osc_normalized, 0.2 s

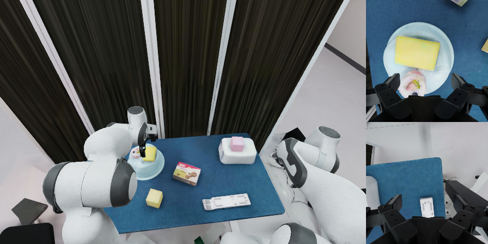R 312 -506 290, 0 0 -100, -100 1 0, 85. L 540 228 193, 4 3 -100, -99 -13 -4, 85. Camera -111 20 1106, 69 -2 -72, -1 -100 2

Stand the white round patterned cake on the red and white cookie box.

[0.000, 0.000, 0.000, 0.000, 0.000, 0.000, -1.00, 0.049, 0.099, 0.012, 0.003, -0.005, -0.005, -1.00]
